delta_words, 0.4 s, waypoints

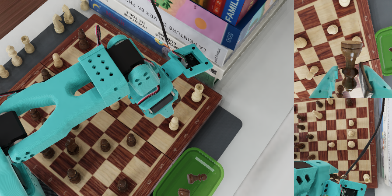R 28 456 217, 25 95 17, 56 0 -83, 15. Camera 555, 1 89 45, 100 -1 0

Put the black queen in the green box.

R right 36 down 24 near 49 tipnear 5 cw 3 tipleft 5 close 5
